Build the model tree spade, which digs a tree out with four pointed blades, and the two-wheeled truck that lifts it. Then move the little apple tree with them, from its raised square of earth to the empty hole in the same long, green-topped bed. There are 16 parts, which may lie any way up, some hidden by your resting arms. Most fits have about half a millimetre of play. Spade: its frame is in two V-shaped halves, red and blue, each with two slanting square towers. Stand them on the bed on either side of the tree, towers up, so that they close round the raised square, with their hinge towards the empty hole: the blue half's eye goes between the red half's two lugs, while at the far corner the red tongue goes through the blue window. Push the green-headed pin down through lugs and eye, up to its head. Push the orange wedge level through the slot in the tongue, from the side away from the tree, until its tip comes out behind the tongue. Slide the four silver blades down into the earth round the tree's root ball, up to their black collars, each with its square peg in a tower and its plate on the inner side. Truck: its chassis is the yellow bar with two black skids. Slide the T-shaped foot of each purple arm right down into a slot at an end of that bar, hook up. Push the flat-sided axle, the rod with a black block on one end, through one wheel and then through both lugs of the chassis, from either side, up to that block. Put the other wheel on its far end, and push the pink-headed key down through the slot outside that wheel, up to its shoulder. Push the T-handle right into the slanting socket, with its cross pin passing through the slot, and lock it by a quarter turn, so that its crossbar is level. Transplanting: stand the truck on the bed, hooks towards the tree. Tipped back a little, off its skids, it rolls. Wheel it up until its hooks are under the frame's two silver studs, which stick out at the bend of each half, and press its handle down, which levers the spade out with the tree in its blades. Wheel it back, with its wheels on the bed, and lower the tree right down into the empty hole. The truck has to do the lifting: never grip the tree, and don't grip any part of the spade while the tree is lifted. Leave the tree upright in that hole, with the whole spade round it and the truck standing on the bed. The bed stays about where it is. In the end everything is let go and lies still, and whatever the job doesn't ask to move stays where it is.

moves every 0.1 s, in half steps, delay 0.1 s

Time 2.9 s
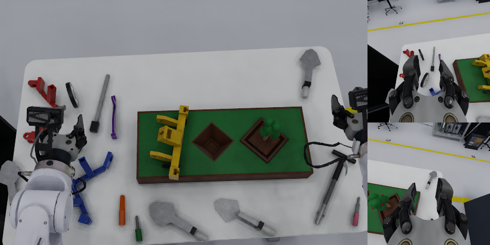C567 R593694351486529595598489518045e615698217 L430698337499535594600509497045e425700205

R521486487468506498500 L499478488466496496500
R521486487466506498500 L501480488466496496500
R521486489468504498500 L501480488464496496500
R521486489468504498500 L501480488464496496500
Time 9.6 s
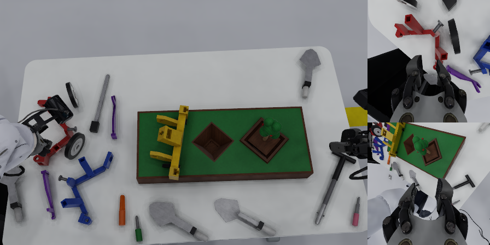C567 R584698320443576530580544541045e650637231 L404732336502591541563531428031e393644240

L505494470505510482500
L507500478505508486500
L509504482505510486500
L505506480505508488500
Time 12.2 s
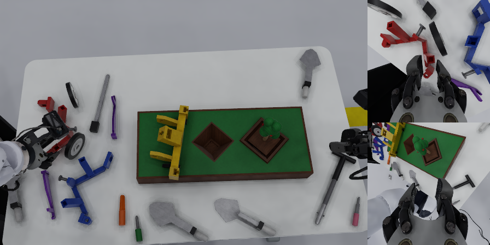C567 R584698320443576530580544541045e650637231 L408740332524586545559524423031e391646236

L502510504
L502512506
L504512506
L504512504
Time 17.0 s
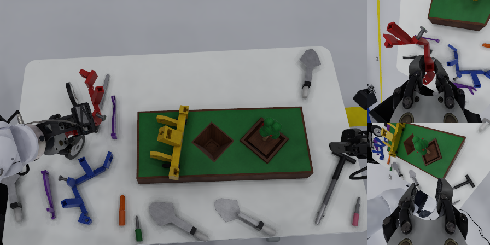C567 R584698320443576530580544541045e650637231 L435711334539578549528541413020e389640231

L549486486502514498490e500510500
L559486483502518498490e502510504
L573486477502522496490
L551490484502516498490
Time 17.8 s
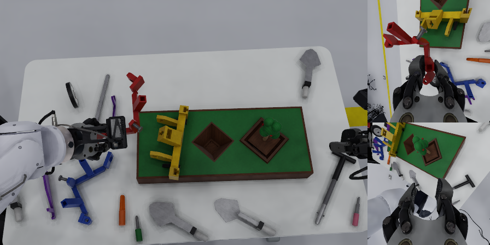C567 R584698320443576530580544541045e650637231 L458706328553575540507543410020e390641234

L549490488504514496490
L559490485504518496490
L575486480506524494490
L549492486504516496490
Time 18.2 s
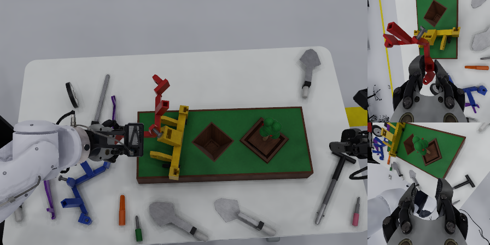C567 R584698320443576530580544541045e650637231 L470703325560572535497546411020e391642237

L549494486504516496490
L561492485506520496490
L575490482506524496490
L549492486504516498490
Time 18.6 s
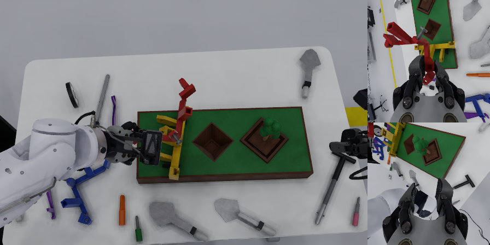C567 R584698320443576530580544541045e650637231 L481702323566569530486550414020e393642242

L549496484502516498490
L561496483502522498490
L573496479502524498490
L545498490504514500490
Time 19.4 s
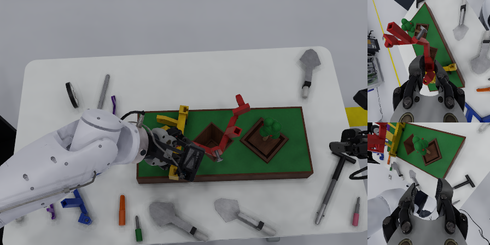C567 R584698320443576530580544541045e650637231 L505700316573567512464553423020e402644255

L545506490500514502490
L557510487500520504490
L571512481500524504490
L545508490500514504490
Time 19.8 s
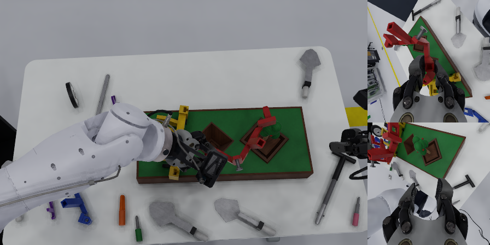C567 R584698320443576530580544541045e650637231 L517701313572569502453552429020e410644263

L542514496498512504490e542480536
L554522499498516508490e560478547
L564528495500518510490
L554540511497512512490
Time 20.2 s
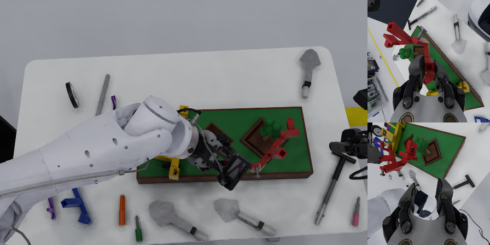C567 R584698320443576530580544541045e650637231 L528704312569572493443549434020e421642272

L541552522493506514490
L533556528493502516490e581492532
L529554527495500514490e575486526
L521546527499500512490
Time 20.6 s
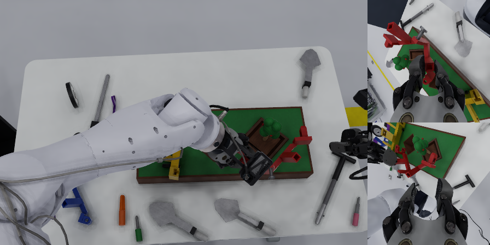C567 R584698320443576530580544541045e650637231 L538714316562577487436541436020e436643279

L513540525500498510490
L511534517498498508490
L509528512498500506490e542492508
L506516506e530482505
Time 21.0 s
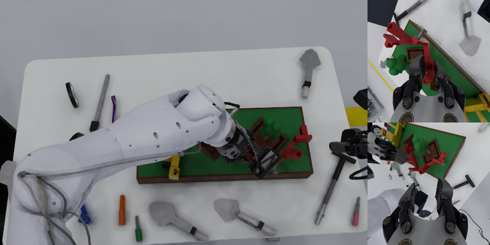C567 R584698320443576530580544541045e650637231 L542721320557581487434537435020e447643282

L498514510
L498514510
L502516506500500502490
L502516504e522494503
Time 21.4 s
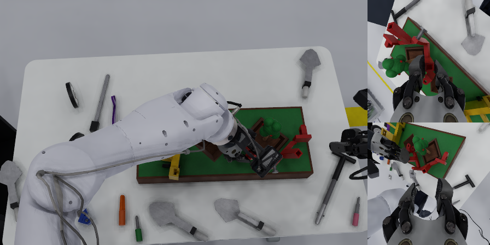C567 R584698320443576530580544541045e650637231 L542724322556582487433536435020e451641282

L502516504e524490503
L498518510
L498512508
L498506502
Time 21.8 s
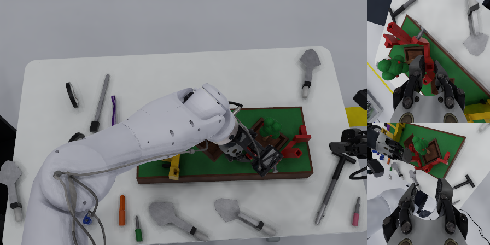C567 R584698320443576530580544541045e650637231 L543726323556582487433535435020e454641283

hold
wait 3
L500508502500500502490
L500512504
L500510502
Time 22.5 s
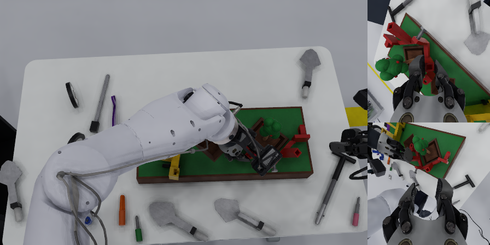C567 R584698320443576530580544541045e650637231 L543727323555582487433535435020e455641283

L500510504
L500512506
L500510504e514494501
L500508504e512490501
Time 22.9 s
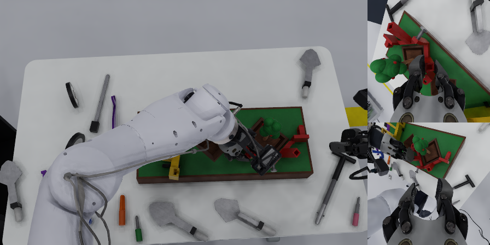C567 R584698320443576530580544541045e650637231 L543729324555582486433535435020e457643283

L498506506
L498504506
L500506504
L500506502
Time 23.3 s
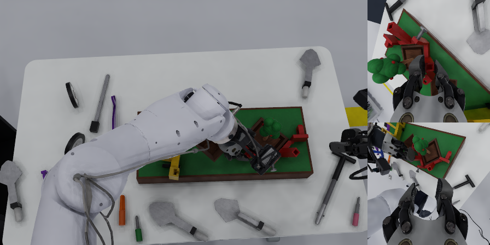C567 R584698320443576530580544541045e650637231 L543730325555582487433535435020e459642283

L498506500
L500500500
hold
L498500500
hold
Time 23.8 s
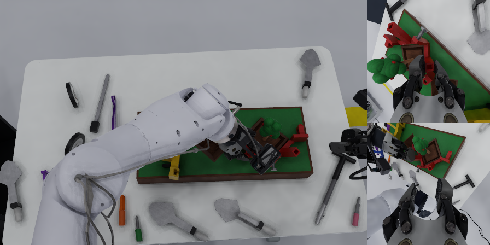C567 R584698320443576530580544541045e650637231 L543730325555582487433535435020e459642283

L498500498500500500514
L498500498500500500513
L500500500500500500511
hold
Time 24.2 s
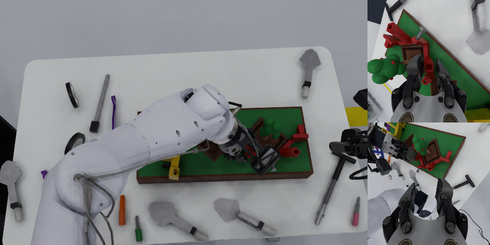C567 R584698320443576530580544541045e650637231 L543730324555582486432535435031e459642283

hold
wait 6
L492488502500500500507
L484478503500500500507
L472464507500500500505
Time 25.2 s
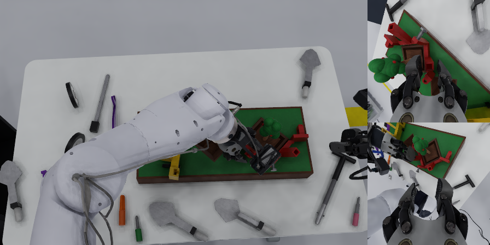C567 R584698320443576530580544541045e650637231 L542729325555582487432535435036e457641283

L464456506
L448466498
L435482485
L449496484
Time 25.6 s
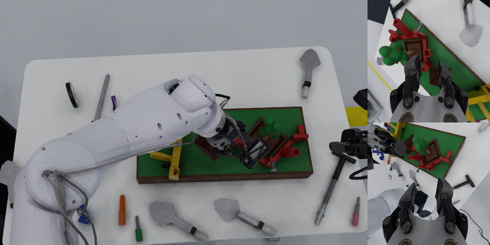C567 R584698320443576530580544541045e650637231 L533722325556582486433535435039e449635282

L451502482
L441506475e453476488
L427510475e445478483
L455506482
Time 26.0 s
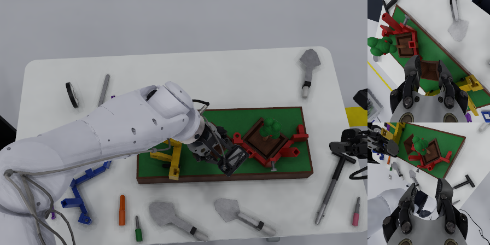C567 R584698320443576530580544541045e650637231 L522722321556582487433535435039e439631280

L455506482
L443506475
L427510473
L455506480
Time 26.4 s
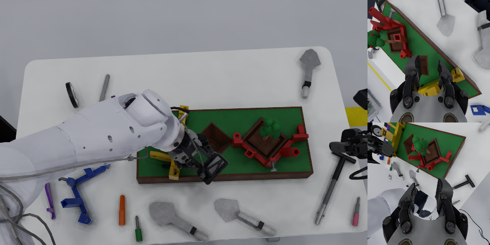C567 R584698320443576530580544541045e650637231 L511724317556582487432535435039e430629277

L455506482506498504500
L443508477512496509500
L431510473514496509500
L433508471518496511500
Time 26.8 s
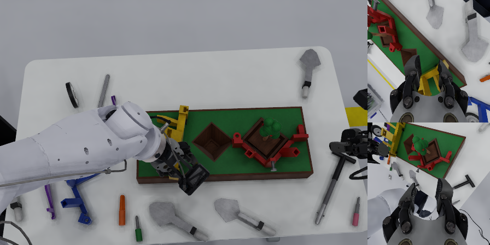C567 R584698320443576530580544541045e650637231 L500725313553585493432536436039e421626272

L431508471519494515500e436494451
L443506471517496513500e444500453
L447504471518496511500
L439506471521494513500
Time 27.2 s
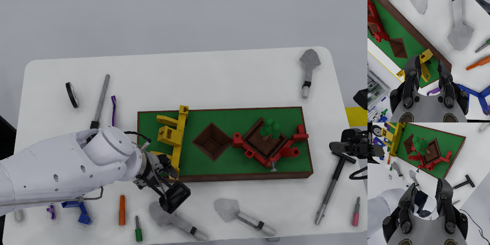C567 R584698320443576530580544541045e650637231 L487727308544590507431539439039e409625262

L445508473519494513500
L445506471517496513500
L439506473521494513500
L445508473520494511500
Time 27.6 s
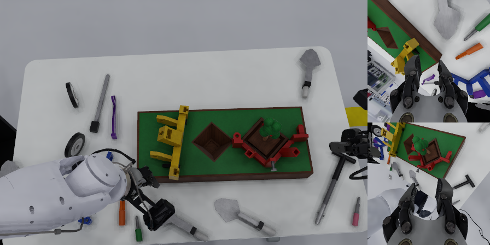C567 R584698320443576530580544541045e650637231 L474728304534591523429541442039e401624253

L447508469518494511500
L439506473521494515500
L445508473517494513500e465528434
L445508471518494511500e465534426
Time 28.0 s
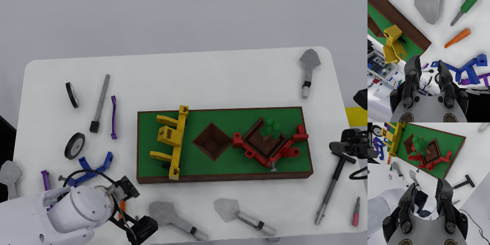C567 R584698320443576530580544541045e650637231 L462729299523589539427542446039e394627241

L439508471519494513500
L447510469516494511500
L447508471518494511500
L437508471521492513500
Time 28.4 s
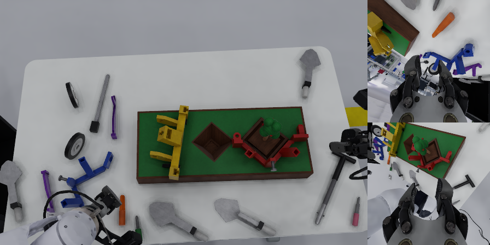C567 R584698320443576530580544541045e650637231 L450730295514584552425543450039e388633225

L445510471518492511500
L447510471518492511500
L443508473519492513500
L447512471516492511500e514520419
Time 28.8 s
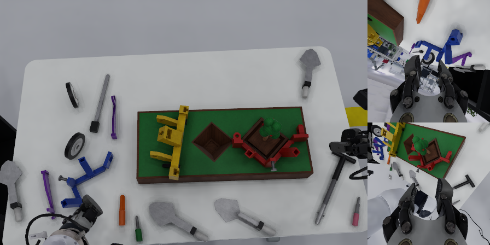C567 R584698320443576530580544541045e650637231 L437731290503576565423543453039e387643204

L453512480514494509500e508498458
L457512486512494509500
L465512488510496508500
L474508491508498506500
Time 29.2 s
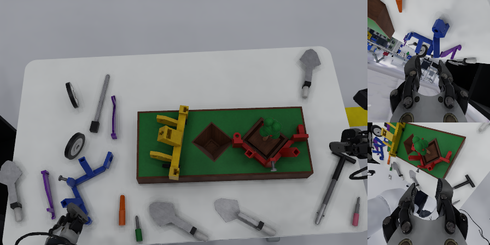C567 R584698320443576530580544541045e650637231 L428733287495568573422543455039e389645193

L478508489506496504500
L486506493
L492510500e493490522
L494508506e490488534
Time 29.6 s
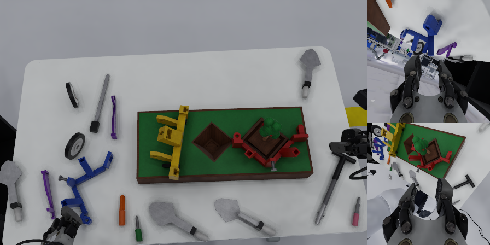C567 R584698320443576530580544541045e650637231 L425734286492565575421542455039e389645193

L494510508502500502500
L492512508
L494512506
L496504504
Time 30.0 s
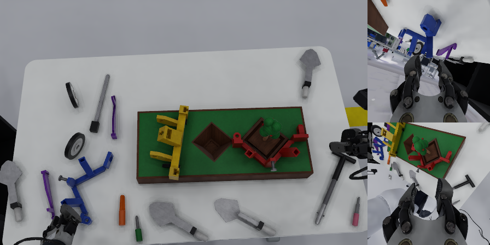C567 R584698320443576530580544541045e650637231 L424736288492565576421542455039e388643199

hold
hold
hold
L498504504
L498506510502500502500
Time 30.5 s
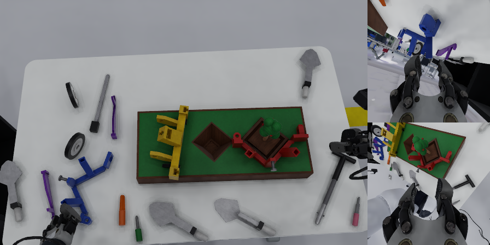C567 R584698320443576530580544541045e650637231 L423737288492565576421542455039e387643201

L500506510
L500508508
L498510510
L498508508
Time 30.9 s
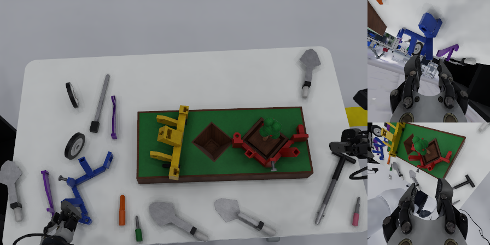C567 R584698320443576530580544541045e650637231 L423738291491564577421542456039e386641210

L500510506e501494528
L498510508
L500508508
L498508508
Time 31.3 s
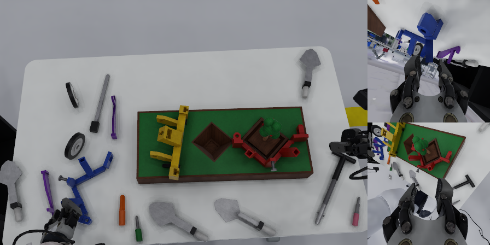C567 R584698320443576530580544541045e650637231 L423739293491564576421542456039e387639217

L500510510
L498508508
L500508508
L498510510
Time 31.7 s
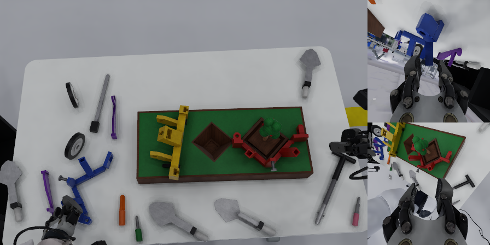C567 R584698320443576530580544541045e650637231 L423741294491564576421542456039e387639222

L500508510
L500508508
L500508510
L498508508
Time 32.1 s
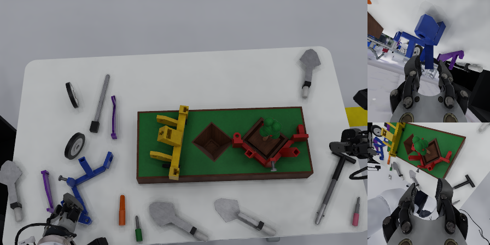C567 R584698320443576530580544541045e650637231 L422743296491564576421542456039e388639226

L498504504
hold
hold
hold
L500502500500500500461
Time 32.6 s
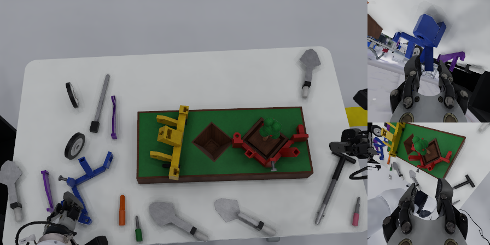C567 R584698320443576530580544541045e650637231 L422743297491564576421542456039e388639227

L500502500500502500461
L500500500500500500475
L500500498500500500481
L500500498500500500481
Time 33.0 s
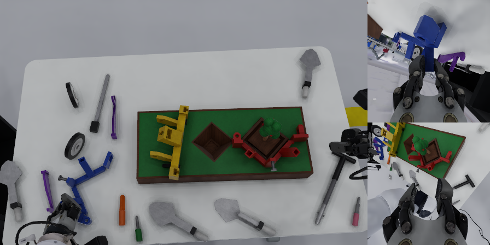C567 R584698320443576530580544541045e650637231 L422743297491564576421542456020e388639228

L502500498500500500481
hold
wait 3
L500488500
L500474500
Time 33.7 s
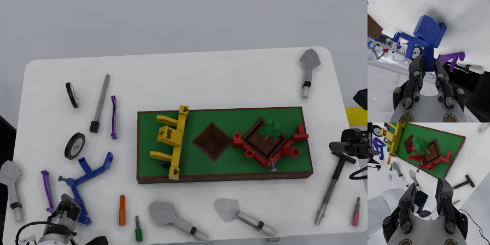C567 R584698320443576530580544541045e650637231 L422743297491564576421542456020e388639226

L510450510
L521436517
L545424532
L562422541e501492514
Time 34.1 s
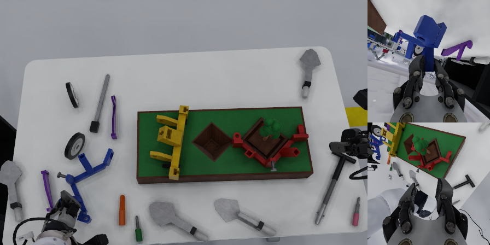C567 R584698320443576530580544541045e650637231 L425734298491565575420541455020e387638219

L580422552
L586430552
L578444546
L566454539
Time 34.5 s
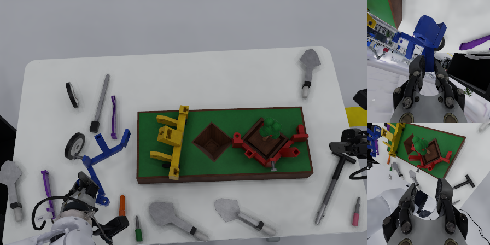C567 R584698320443576530580544541045e650637231 L439721307490565576421541455020e389635229

L560460535
L539472524
L539474524502504500490e511502527
L547472528500504500490e518500539
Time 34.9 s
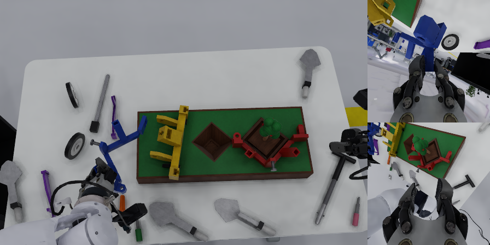C567 R584698320443576530580544541045e650637231 L450714312491565576420541456020e393633241

L560462539504506498490
L537476528
L537478526502510500490
L547476530500518500490
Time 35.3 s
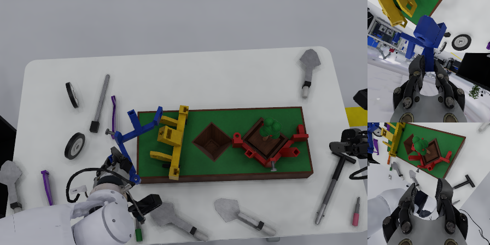C567 R584698320443576530580544541045e650637231 L459709317495564576419542459020e397632248

L558466541504520500490
L533476530504510500490
L535478528502514500490
L549478532500522500490
